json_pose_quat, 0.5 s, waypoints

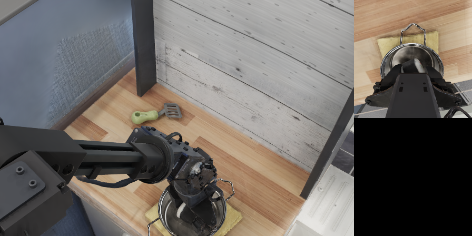R 250 -33 32, 7 -2 -100, -27 -96 0, 44. Camera 30 -175 610, 47 36 -80, 61 -80 0
{"arm": {"position": [0.250, -0.033, 0.032], "rotation": [0.006, 0.990, -0.138, 0.036], "gripper": 0.044}}

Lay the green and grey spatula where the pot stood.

{"arm": {"position": [0.275, 0.010, 0.085], "rotation": [0.002, 0.976, -0.215, 0.014]}}
